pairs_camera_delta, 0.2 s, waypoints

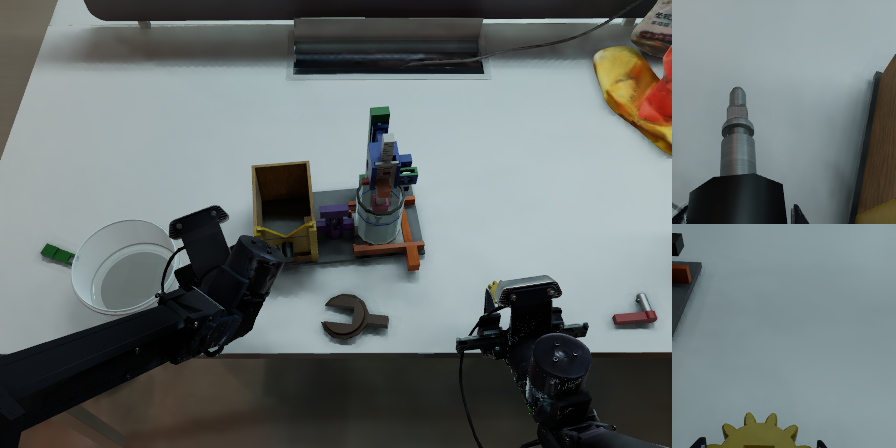R 236 103 848, -11 -62 78, 99 -10 6, 39. L -172 50 861, -27 -32 91, 91 -39 14, 33. Camera 852, 0 -51 -86

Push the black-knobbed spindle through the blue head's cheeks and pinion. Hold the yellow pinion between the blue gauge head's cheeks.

R: position x=-1 y=-2 z=+0 rotation rx=-1.0 ry=+0.1 rz=-0.1 grip=-39 | L: position x=-3 y=-1 z=-7 rotation rx=+0.1 ry=-0.7 rz=-0.2 grip=-33
